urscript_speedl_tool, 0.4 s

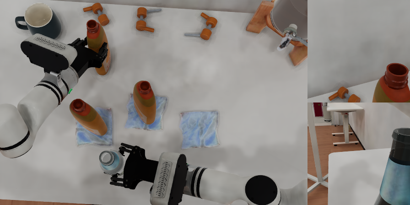R -66 707 62, -84 50 22, 24 -1 97, 39. L -125 701 350, 32 53 79, 93 1 -38, 40. Camera 853, 3 96 28, 100 -3 0

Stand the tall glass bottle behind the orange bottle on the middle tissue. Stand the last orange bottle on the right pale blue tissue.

speedl(in_tool([0.001, -0.001, 0.000, 0.01, -0.01, 0.01]), a=5) # right
rq_move(255) # right
speedl(in_tool([0.000, 0.004, 0.000, -0.01, 0.00, 0.00]), a=5) # left
rq_move(255) # left
